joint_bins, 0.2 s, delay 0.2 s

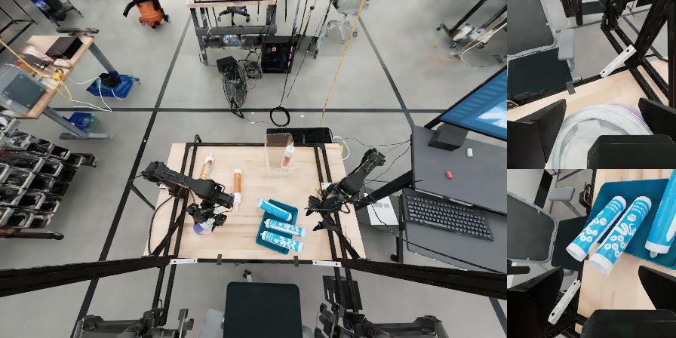R joints 43 51 49 -44 -3 44, -185 -267 205, -49 48 -73, 86 13 -50, 79. L joints -18 92 81 -79 47 92, -213 234 213, -69 24 -68, 34 94 -2, 79. Camera -296 -1 1031, 42 1 -91, 1 -100 -1

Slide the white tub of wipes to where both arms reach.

128 128 128 128 128 128 255 129 129 130 127 128 126 246
